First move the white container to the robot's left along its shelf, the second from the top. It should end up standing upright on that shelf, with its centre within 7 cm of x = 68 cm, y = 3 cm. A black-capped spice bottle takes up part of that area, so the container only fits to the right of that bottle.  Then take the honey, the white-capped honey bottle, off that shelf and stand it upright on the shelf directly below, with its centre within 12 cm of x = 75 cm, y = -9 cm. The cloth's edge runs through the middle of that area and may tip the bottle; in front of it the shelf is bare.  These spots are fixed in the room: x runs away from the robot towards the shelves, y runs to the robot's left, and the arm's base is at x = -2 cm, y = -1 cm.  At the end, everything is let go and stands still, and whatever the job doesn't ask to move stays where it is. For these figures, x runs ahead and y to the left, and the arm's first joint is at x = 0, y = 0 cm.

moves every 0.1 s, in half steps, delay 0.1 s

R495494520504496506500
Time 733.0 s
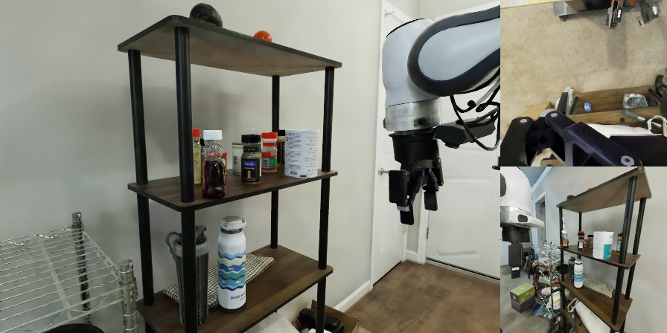C509 R581544378515599498418511444088e646459287

R489488540510492514500
R484480567517488522500
R484472584521484527500
R490474578519484525500
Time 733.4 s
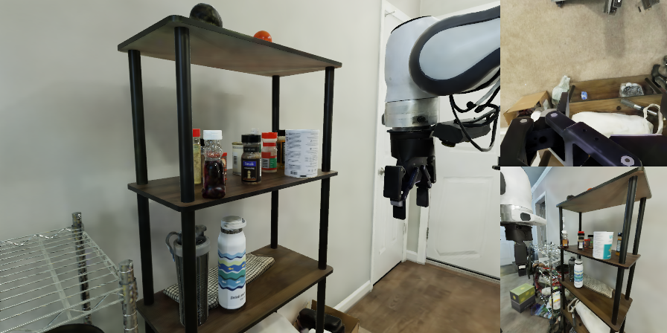C509 R579542384508600503419508442088e646459288

R490472582521484525500
R486470584523482525500
R488472578523484523500
R486472580523482525500
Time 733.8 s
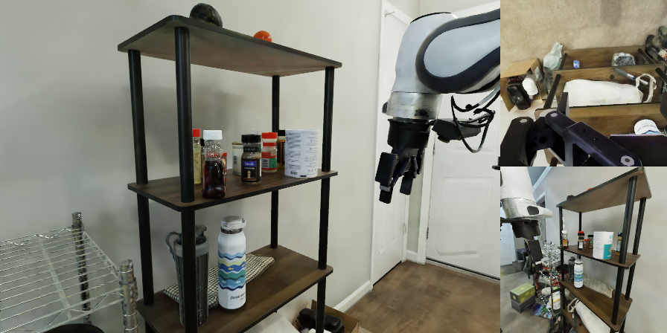C509 R576538396493599513422503437088e648459289

R482472585523480527500
R482478577521482525500
R478478577521482525500
R472478581521480529500
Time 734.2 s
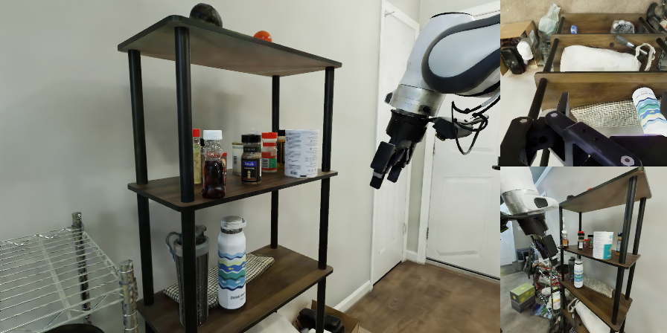C509 R575534409480595523427501432088e650459291

R472480573519482527500
R472478577519482529500
R470474581521482529500
R472474577519482527500
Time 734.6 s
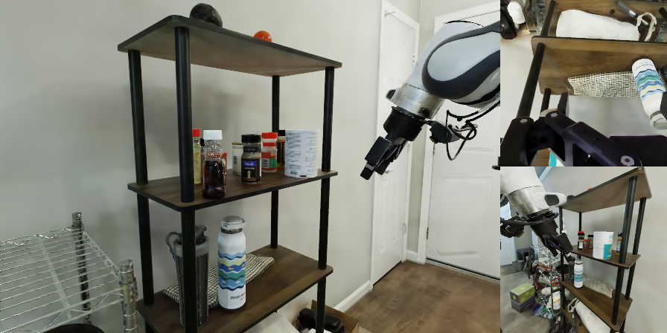C509 R572530420465588531432499426088e652458297

R472470581519482527500
R471466589521480529500
R473468585521482525500
R475468585521484525500
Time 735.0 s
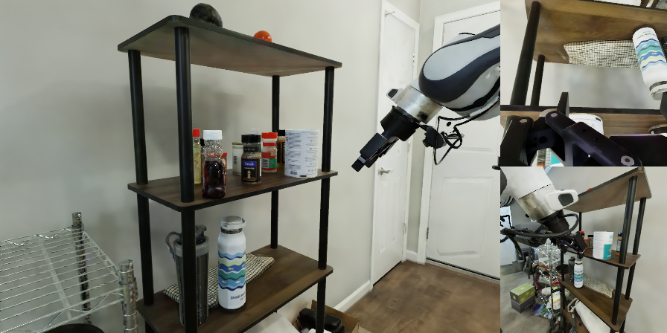C509 R569527431450579536439497421088e656458306

R476470581521484523500
R476470575519486521500
R480474565517488520500
R484476555514490516500
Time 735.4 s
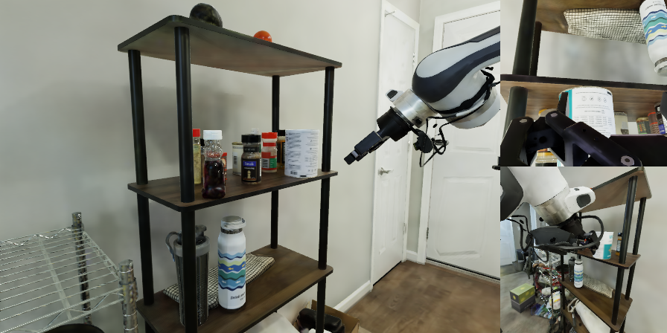C509 R566524442439569539445498417088e660459316

R485478546512492514500
R489478538510492512500
R491480532510492510500
R491480528510494510500
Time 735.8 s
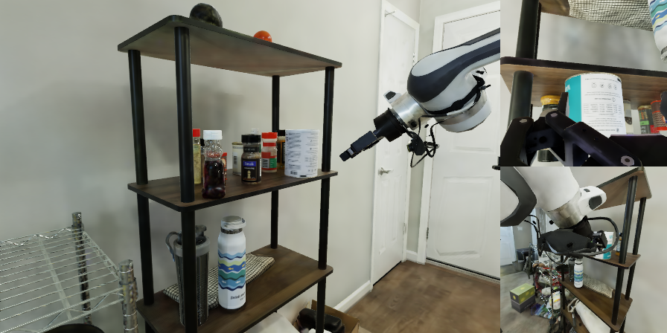C509 R564522448434564539448498415088e663460323

R491480526508494512500
R491480524508494512500
R493480522508494512500
R494480516506494510500
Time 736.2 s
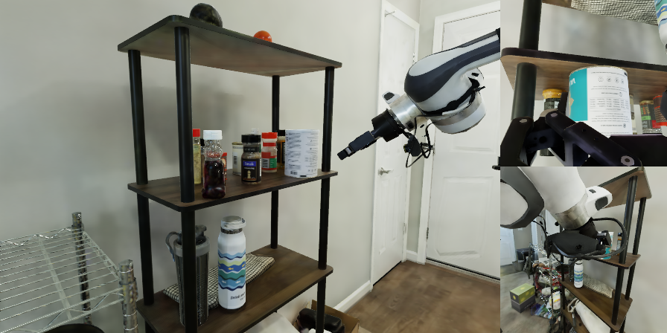C509 R563522451431561540449499414088e664461327

R496482510506496508500
R496484506504496506500
R496484504504498506500
R496486504504498506500
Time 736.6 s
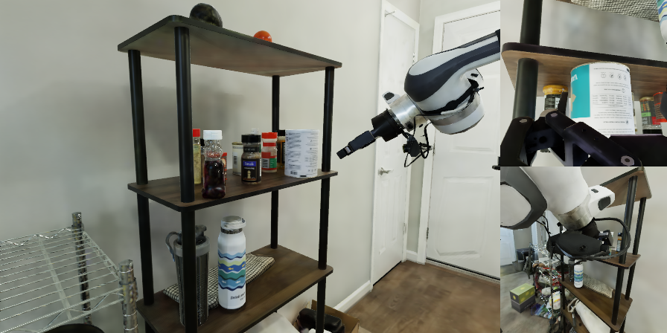C509 R563521452430560540450499413088e665462328

R496486504504498506500
R498488504504498504500
R500492504
R500496502
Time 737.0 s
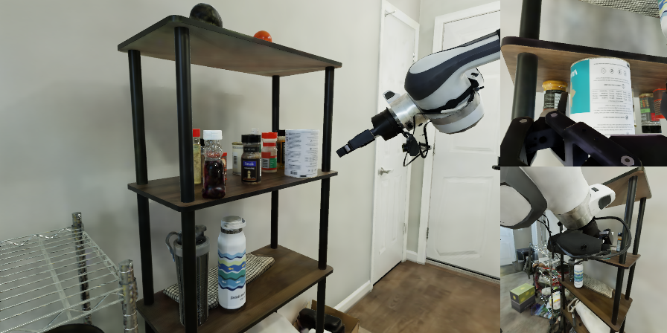C509 R563519452429558540451500413088e666462329

hold
hold
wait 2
R482516511500498498500
R465530521498496498500
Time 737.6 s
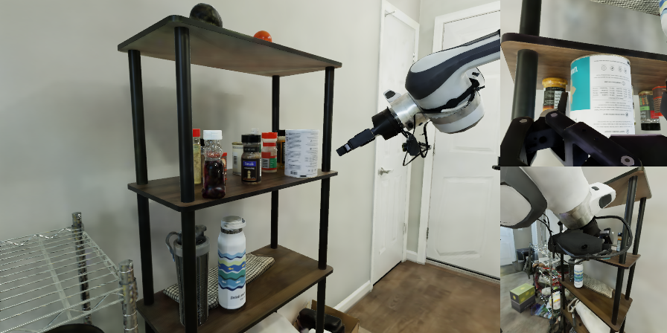C509 R562519453428557540451500413088e666463330

R443542532498494498500
R431550542498494496500
R443540540500496494500
R445534542502498492500
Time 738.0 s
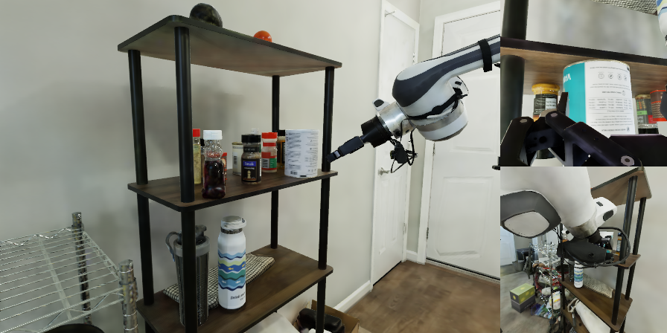C509 R555525455426556536455498411088e664464338

R447526544502500492500
R455518541502502494500
R459510537502502494500
R473502531502502494500
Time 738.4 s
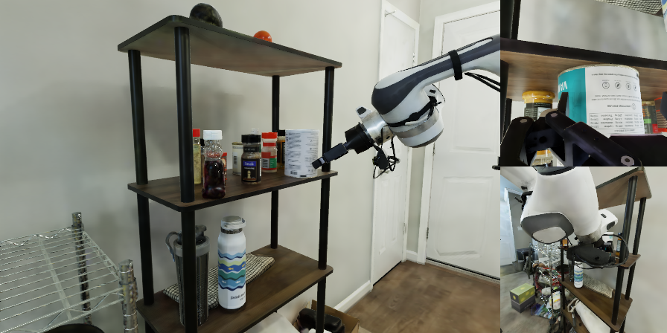C509 R545530460426557535456498410088e658464348

R483498527502504494500
R491496520502504496500
R494496516
R490498510502496496500
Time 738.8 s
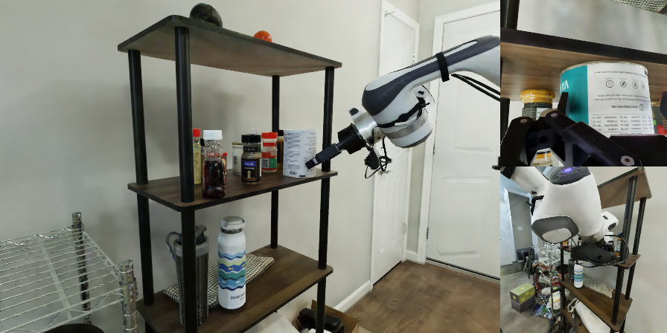C509 R543530462426557535456498410088e655464351

R484498508502490496500
R472498501502480496500
R462496493500470496500
R449494481498468494500
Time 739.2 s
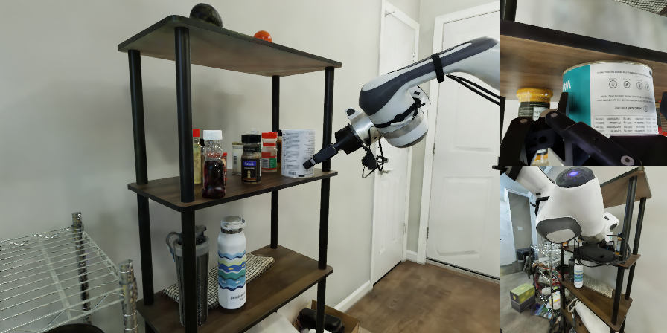C509 R540530463425558533460500409088e654464353

R443492476498470492500
R439492470498478492500
R439494466498484490500
R443496466498490488500
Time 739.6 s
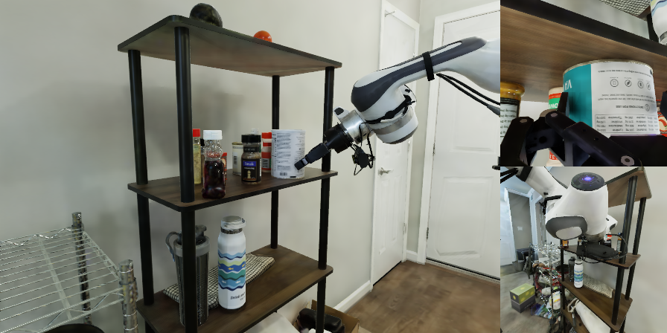C509 R530530459422559522472499404088e651465357

R453498469498494486500
R463500477498498486500
R478500485498500486500
R484500488498502488500
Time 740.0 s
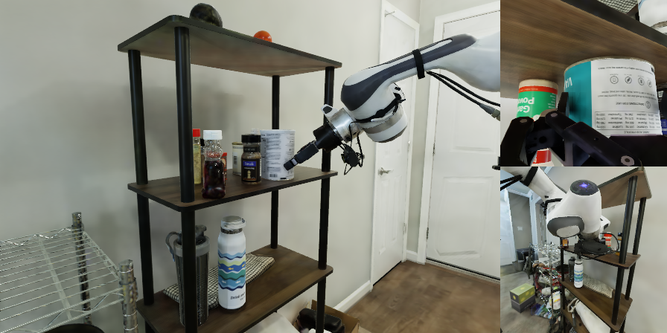C509 R523530454422560519476500403088e647464357

R486500490496504490500
R486500490496504492500
R486500490496504492500
R484500490498504492500
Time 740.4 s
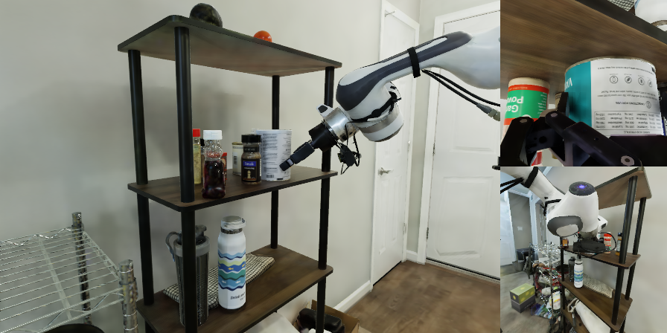C509 R521530453423561519476500403088e645463357

R484500490498504492500
R486498492498504494500
R490498496498504494500
R496498500498504494500
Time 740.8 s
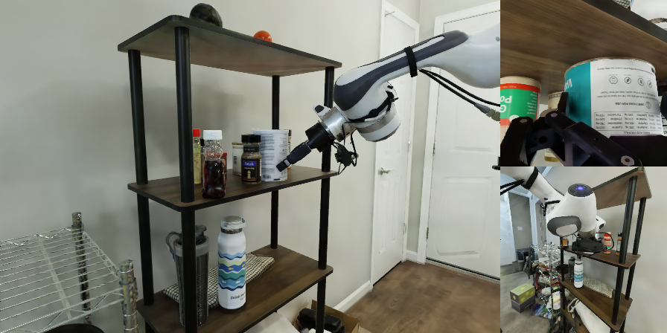C509 R518530451424562518477500403088e644463357

R500498502500506494500
R500498504500506494500
R500498504500506494500
R500498504500504494500
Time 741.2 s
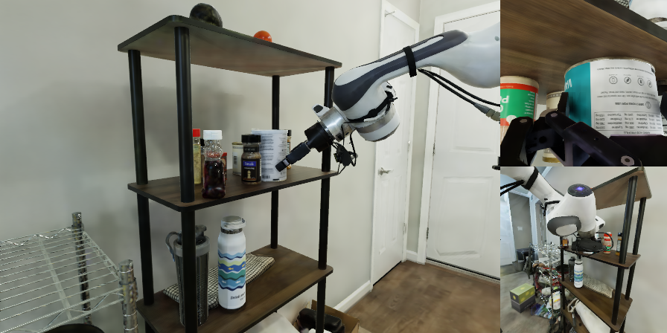C509 R518530451424562518476499403088e643462357

R502498504
hold
hold
hold
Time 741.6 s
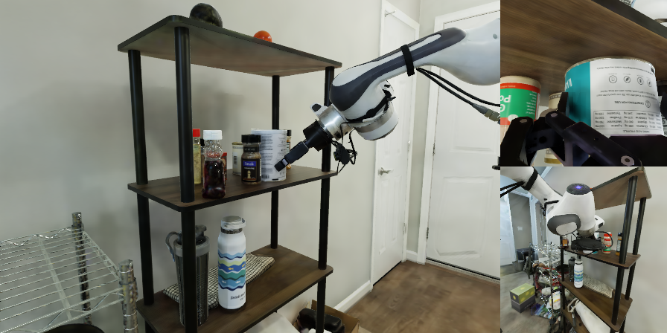C509 R517530451426564520475500403088e641461356

hold
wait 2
R526486493
R548474487
R575456474
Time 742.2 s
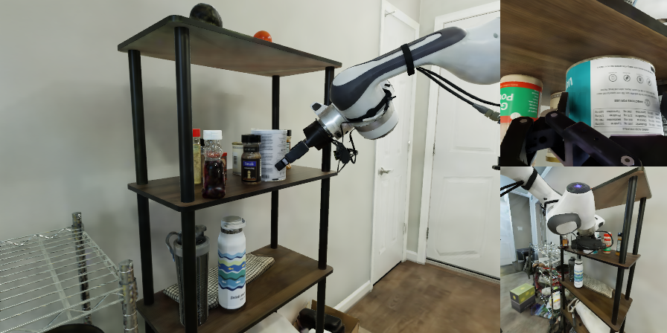C509 R519529452426564520474501403088e642461354

R593448457
R566448432498500506500
R533450411498500508500
R503454394498500510500
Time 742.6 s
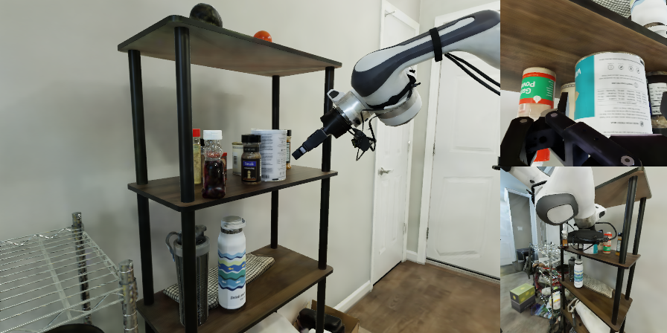C509 R530520449427565522472501404088e649459346

R481460389500500510500
R473464393502502510500
R469468397502504512500
R480478421502504510500
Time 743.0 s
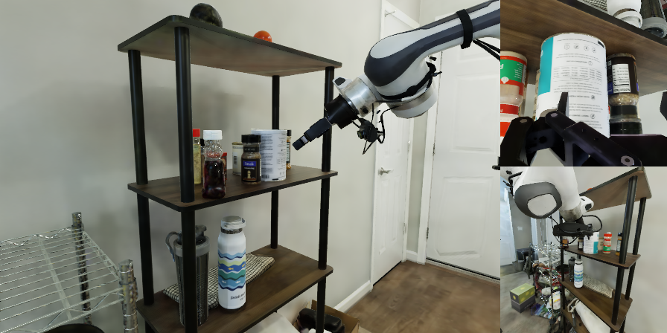C509 R527513435425562522472500404088e655459338

R478480423502504510500
R474478423504504510500
R467474415504504510500
R476480429504504508500
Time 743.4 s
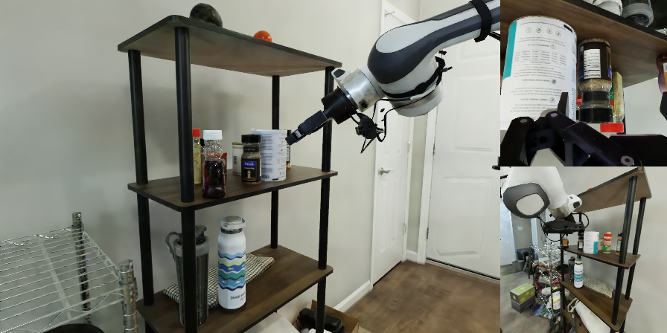C509 R520508423423559524470500405088e656458333

R472484431504504506500
R466484431502506508500
R458484425504506508500
R466490439504504506500
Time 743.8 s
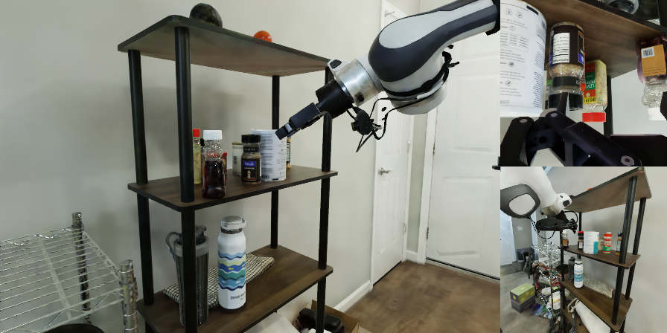C509 R514505415422557526468499405088e655457329

R462494443504506504500
R460496449504506504500
R457498451504508504500
R459500455504508504500
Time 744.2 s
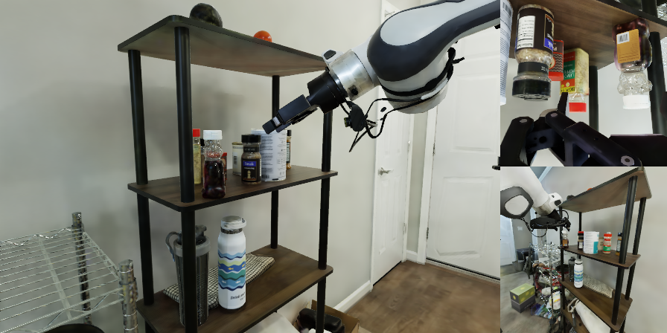C509 R507501405420554527468499405088e652456326

R475506473502506502500
R481506481502506502500
R486504486502506502500
R486502484502506504500
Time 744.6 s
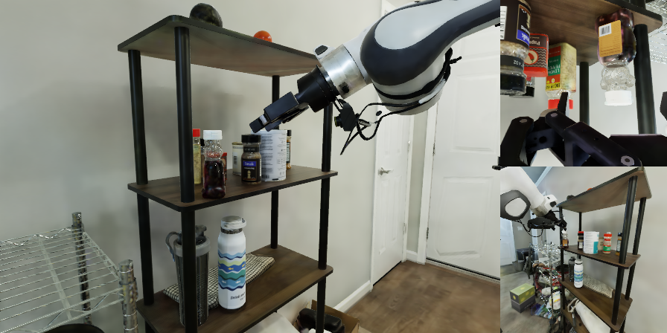C509 R501501399420553528466499406088e648454324

R486500484504504504500
R488502486
R490504488
R492504490
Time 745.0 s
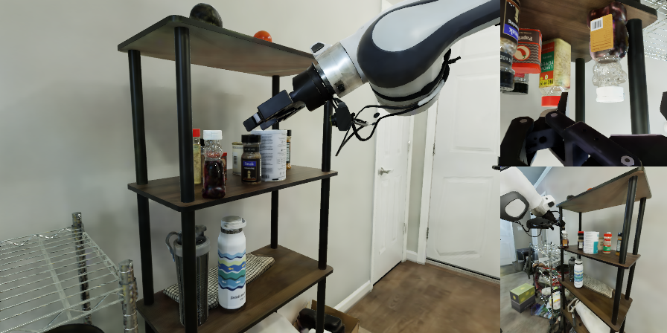C509 R498500396420552529466499406088e646453323

R492502490
R492502492
R496502496
hold
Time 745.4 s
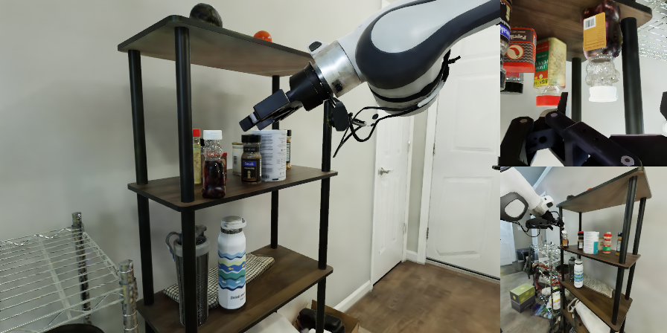C509 R497500395420552529466499406088e645453323

R500502504
R502502506
R502502506
R500502504
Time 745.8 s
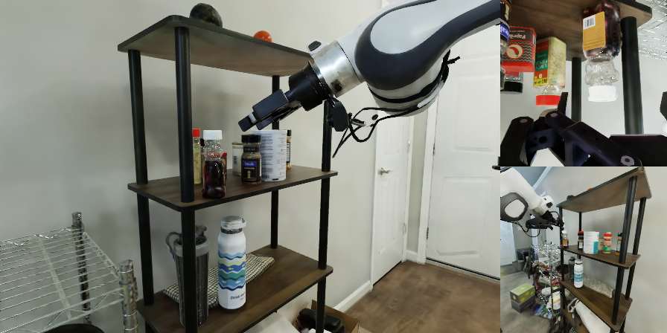C509 R496500395420552530465500406088e645453322

hold
hold
R502502498
R504502498
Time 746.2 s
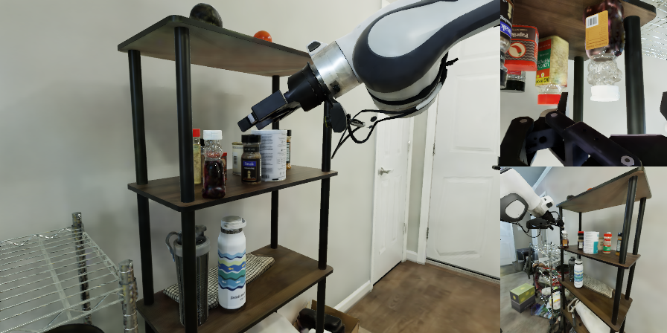C509 R496500395420552531464501407088e644453322

R504502498
R504502498
R502500496
R502498496
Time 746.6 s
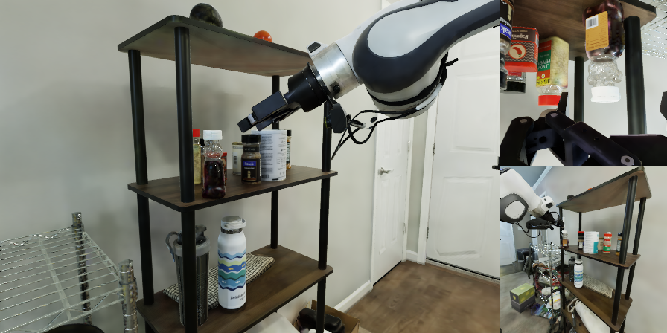C509 R496500395420552531464500407088e644453322

R502498498
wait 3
R486502504500500500477
R468504509500500500477
R446508516500500500480
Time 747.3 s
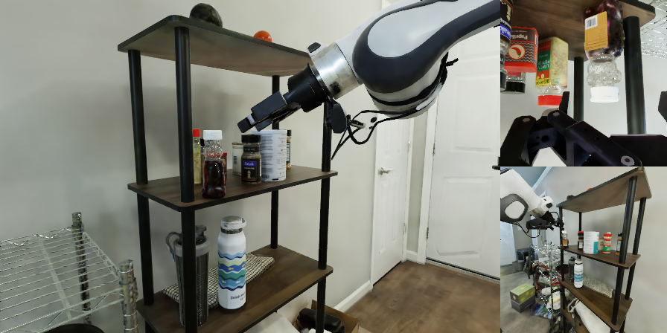C509 R496500395420552531464500407080e643453322

R429510520500500500490
R433508520
R433508524
R437506526
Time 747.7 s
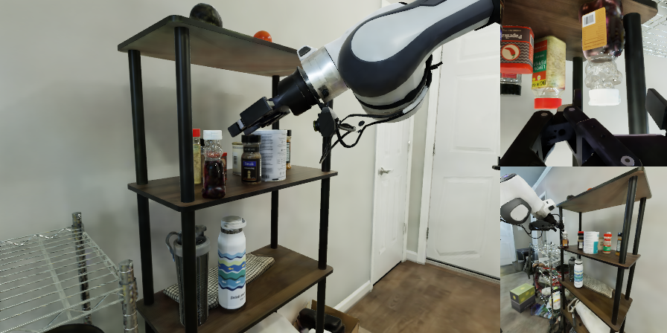C509 R491502396420552531463499407065e638452324

R441502524
R451500519
R454500517
R458500515
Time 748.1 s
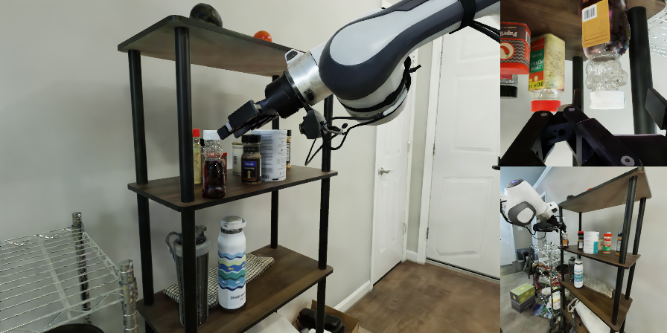C509 R486503398420552531463498407065e633451327

R460500515
R460500515
R460500515
R462498513
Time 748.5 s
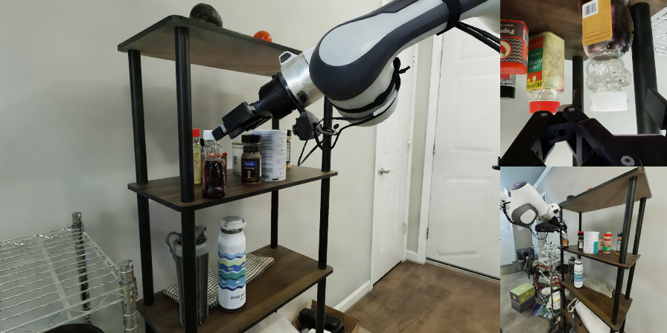C509 R483504399420552531463498407065e630451328

R466498511
R472496509
R476496509
R478496507
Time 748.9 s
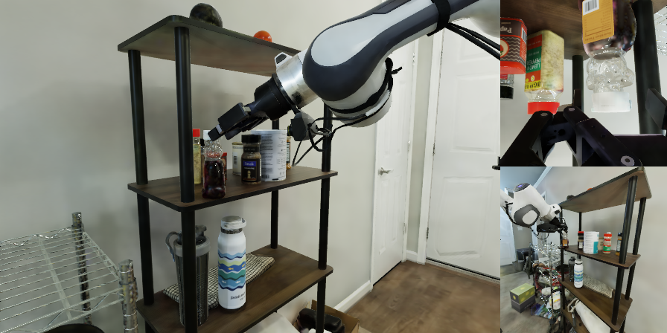C509 R481504400420552531463498407065e628451329

R480496507
R480496507
R482496505
R486498504
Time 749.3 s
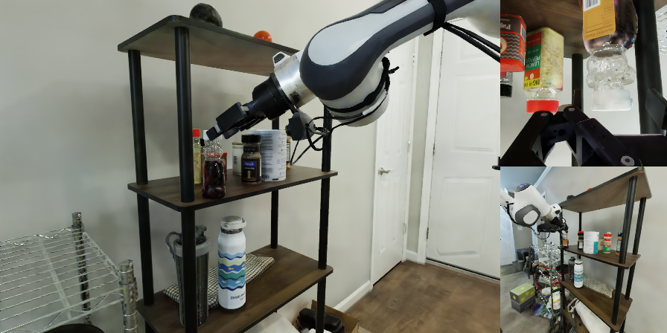C509 R480504401420552531463499407065e627451329

R492500502
hold
hold
hold
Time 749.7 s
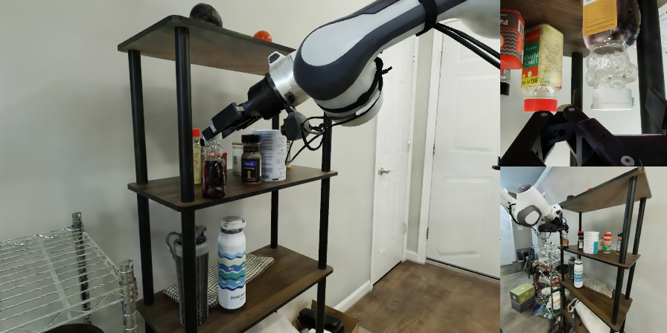C509 R478504401420552531464500407065e625451330

hold
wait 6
R504500498500500500460
R504500498500500500460
R504498500500500500460
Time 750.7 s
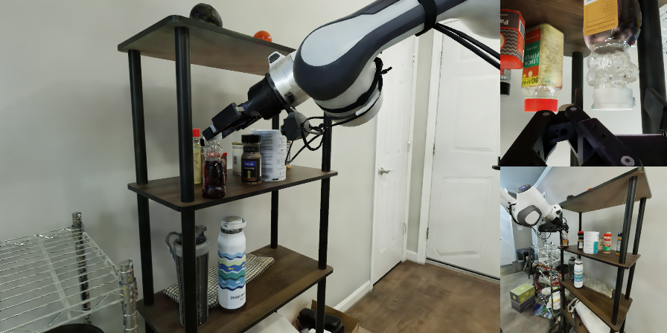C509 R478504401420552531464500407058e625451330

R504498500500500500460
R504498500500500500460
R504500500500500500460
R506492498500500500460
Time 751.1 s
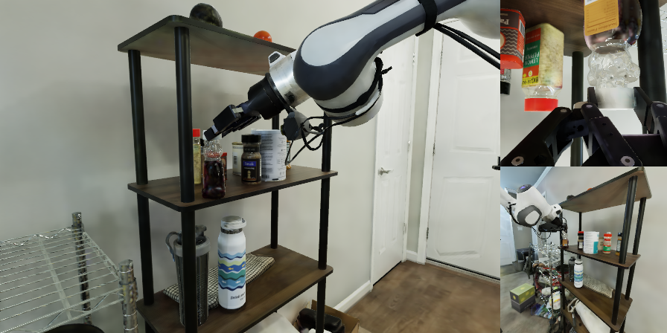C509 R478504401420552531464500407040e625451330

R508484498500500500460
R516476496
R522468491
R524470487
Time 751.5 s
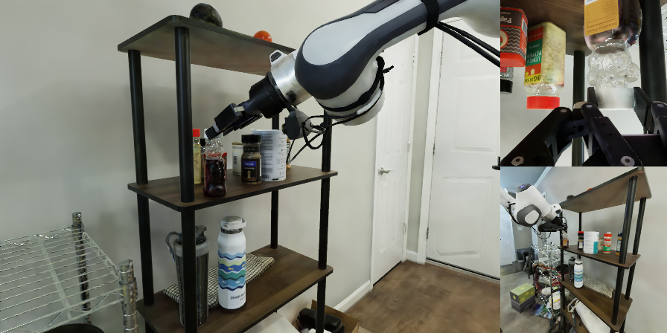C509 R479503402420551532463501407040e626451329

R526474487
R524480485
R522486487
R518488487
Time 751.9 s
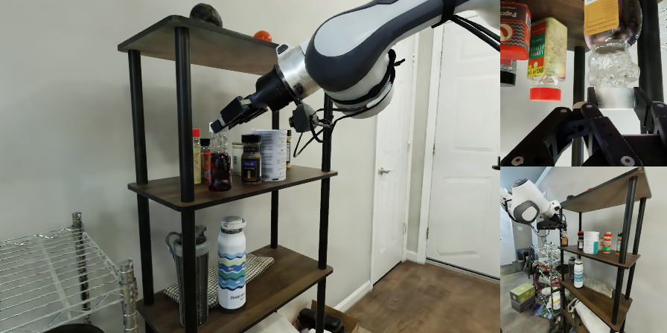C509 R482499401420551532464501407040e629451327

R512492490
R508492492
R504494494
R504494496
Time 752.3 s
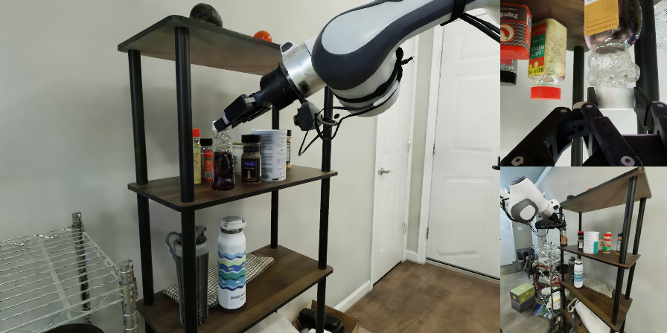C509 R484499400420551532464501407040e631451326

R502494496
R502494496
R502494498
R502496498
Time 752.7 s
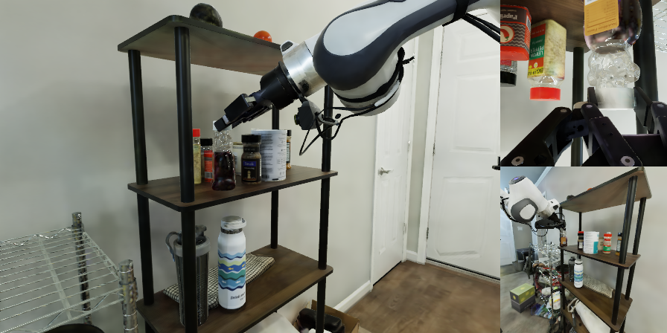C509 R484499399420551531464501407040e632451326

R500496500
hold
hold
hold
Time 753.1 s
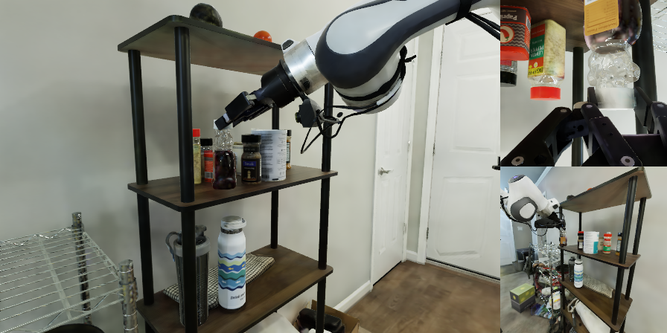C509 R484498399420552531464500407040e632451326

hold
R524500497
R550500495
R580502490
R600502483
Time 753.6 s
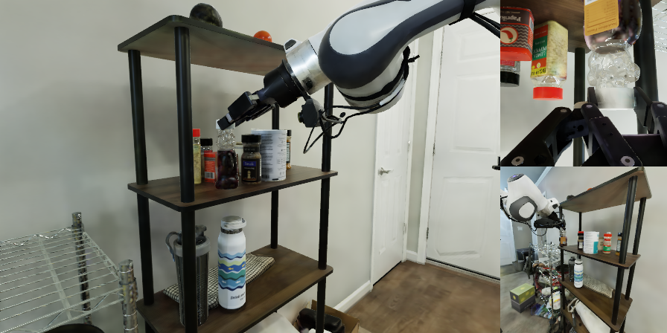C509 R487498400420552532463500407040e635451325

R609502477
R611512477
R609522481
R606532487
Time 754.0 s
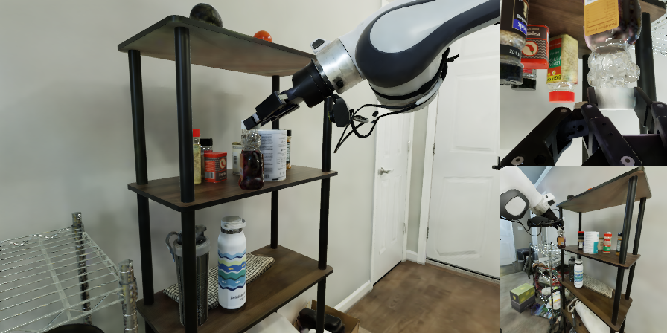C509 R503499399421552532462499408040e648454321

R578528492
R566542504
R557554516502494500490
R555568528
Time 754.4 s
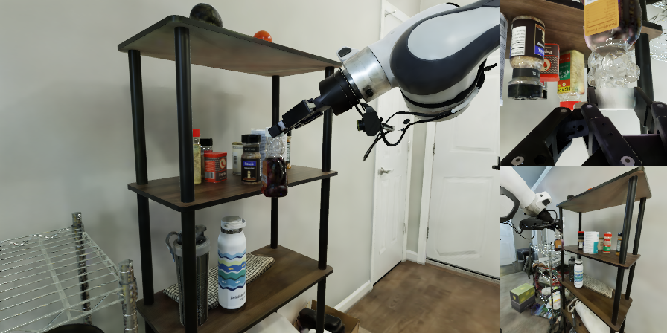C509 R514504399421553532462499408040e658457319

R539554521504496502490
R531554521504496504490
R527558523506494506490
R527568531506494506490
